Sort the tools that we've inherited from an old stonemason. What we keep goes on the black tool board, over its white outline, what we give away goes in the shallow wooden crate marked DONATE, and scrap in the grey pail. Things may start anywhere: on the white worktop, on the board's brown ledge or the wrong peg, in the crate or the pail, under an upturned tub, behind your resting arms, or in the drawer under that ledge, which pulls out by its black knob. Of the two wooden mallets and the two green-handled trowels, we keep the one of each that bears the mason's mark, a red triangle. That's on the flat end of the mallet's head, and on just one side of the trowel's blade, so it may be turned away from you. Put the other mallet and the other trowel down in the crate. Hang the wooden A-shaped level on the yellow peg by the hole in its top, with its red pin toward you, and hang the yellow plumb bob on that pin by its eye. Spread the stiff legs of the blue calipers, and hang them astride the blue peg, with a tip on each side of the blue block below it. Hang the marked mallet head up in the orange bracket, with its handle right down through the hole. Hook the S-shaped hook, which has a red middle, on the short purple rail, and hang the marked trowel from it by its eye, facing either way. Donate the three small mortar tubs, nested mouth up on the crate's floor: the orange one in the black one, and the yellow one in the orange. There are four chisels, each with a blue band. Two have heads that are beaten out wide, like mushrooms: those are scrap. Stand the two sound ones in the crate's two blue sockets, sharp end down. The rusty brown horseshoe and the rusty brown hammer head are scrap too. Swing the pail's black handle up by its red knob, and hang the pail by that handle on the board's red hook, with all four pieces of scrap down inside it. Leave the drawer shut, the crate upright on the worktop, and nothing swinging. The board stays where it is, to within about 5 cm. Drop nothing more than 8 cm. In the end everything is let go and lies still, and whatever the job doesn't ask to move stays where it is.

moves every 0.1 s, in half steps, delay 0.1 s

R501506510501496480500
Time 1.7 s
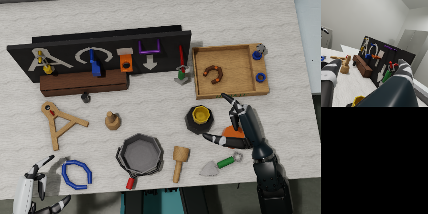C573 R533758327410478537543462582095e584797239 L436767287591502541460477589096e414787183

R501512520501492460500
R506514538502490440500
R509510549505488428500
R512508559507486424500
R514502567509486424500
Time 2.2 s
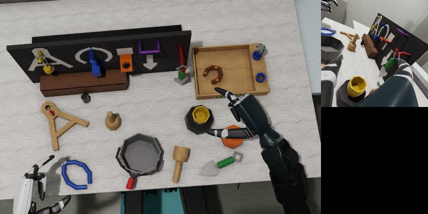C573 R533765335407523528513450585095e595787251 L436767287591502541460477589096e414787183

R513502573509486424500
R509498575509486424500
R509500577509486424495
R505500578509486426495
R503502578509486428500
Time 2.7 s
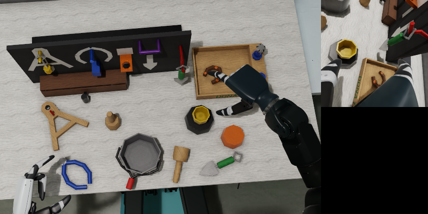C573 R536774350438576519470454584092e599764273 L436767287591502541460477589096e414787183

R499506576507484428500
R495514574507484428500
R488520569507484428500
R484526559504484434500e410414560
R479530549504484440500e403424550
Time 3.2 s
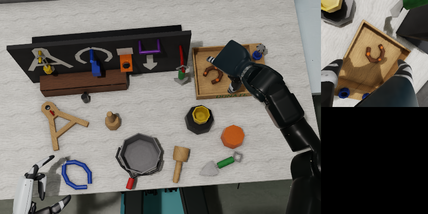C573 R539786366493599516439483578092e586746290 L436767287591502541460477589096e414787183

R485520541505488452500
R482512531504490462500
R479506515503494480500
R480500505500496494500
R488496501e494488504
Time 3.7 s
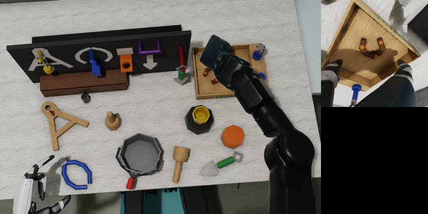C573 R537790372518597518432499573092e571738296 L436767287591502541460477589096e414787183

hold
R498496502
R500494502
hold
hold
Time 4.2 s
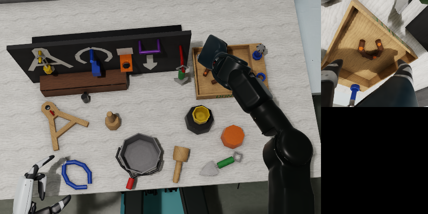C573 R538790372519596518432500573092e570737296 L436767287591502541460477589096e414787183

hold
hold
hold
hold
hold
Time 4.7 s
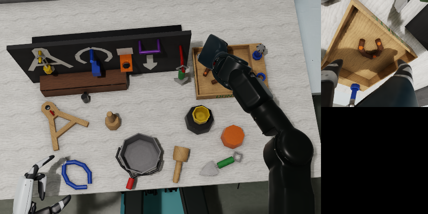C573 R538790372519597518432500573092e570737296 L436767287591502541460477589096e414787183

R502520502
R504542502
R506550500
R502552496
R502546496
R502544498e488506499
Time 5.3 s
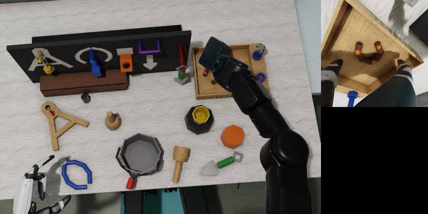C573 R538797373518597519432498573092e569739296 L436767287591502541460477589096e414787183

R500532494498500500484e496498500
R502514494500500498484
R501506492500498498479
R501506492500500498486
R504508494498500498460
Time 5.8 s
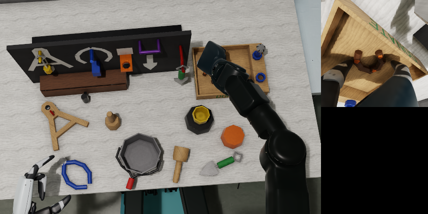C573 R537801372518596519431498573062e569740296 L436767287591502541460477589096e414787183

R504508494498500500460
R504506496498500500460
R506506496498500500460e502492502
R504506496498502498460e502492502
R504506496
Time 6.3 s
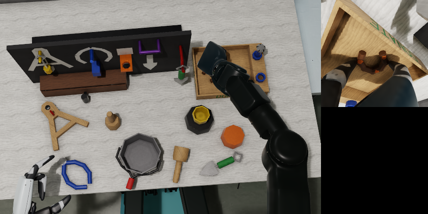C573 R538801372517597519432498573058e569739296 L436767287591502541460477589096e414787183

R502506496
R500506496
R502506498
R502506498
R502504498
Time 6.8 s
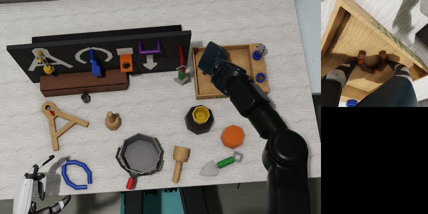C573 R538801372519596519432499573058e570738296 L436767287591502541460477589096e414787183

R500504498
R502504498
R500504498
R502504498
R502504498
R502504498
R502504498
R507482490498498502490
R511458483498496502490
R521428457496490504490
R530402442496488506490
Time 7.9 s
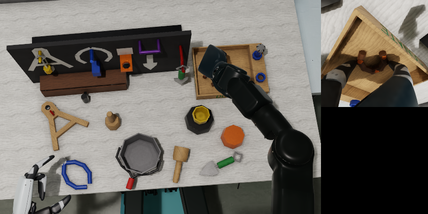C573 R539799365519597514429503570058e576735295 L436767287591502541460477589096e414787183

R521388427498486508490
R513388421498486508490e592418476
R484402411496482508490e565422480
R469408412498482504490
R441424412498482506490
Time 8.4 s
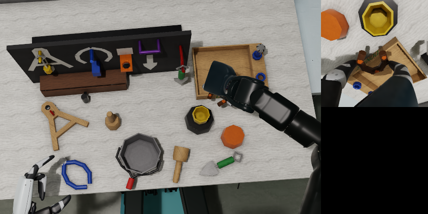C573 R537780342512599508420505560058e593724291 L436767287591502541460477589096e414787183

R423442411496480508490
R405462416496480508490
R393474419496480508490
R381490424494478508490
R374500430494478508490
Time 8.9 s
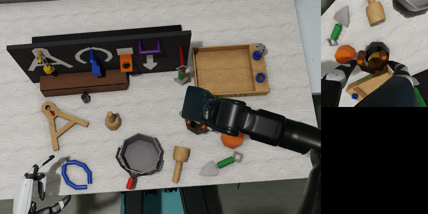C573 R518775322507600502413506548058e587722293 L436767287591502541460477589096e414787183

R370514440494480508490
R367524444494480508490
R380530458494482506490
R394532469494484506490
R417526481496488506490
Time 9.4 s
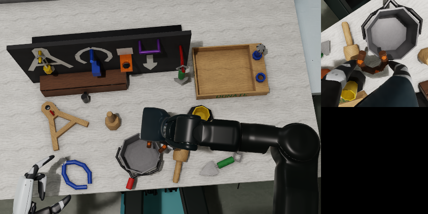C573 R492782312504600496407505537058e569727297 L436767287591502541460477589096e414787183

R435520486498490506490
R462506492500494504490
R480496497
R490490501
R494490506
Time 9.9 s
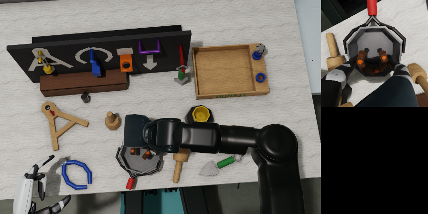C573 R485786309503600493406505533058e561730298 L436767287591502541460477589096e414787183

R494488506
R494488506
R494490504
R496492502
R498496502
R498496502
hold
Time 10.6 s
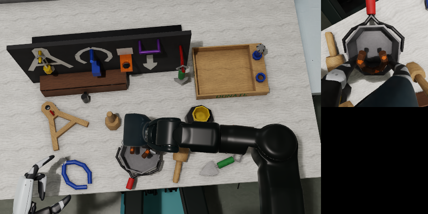C573 R484785310502600494406504533058e561730298 L436767287591502541460477589096e414787183

hold
hold
hold
R500514500502492502490
R500528500506482506490
R504538498506478506490
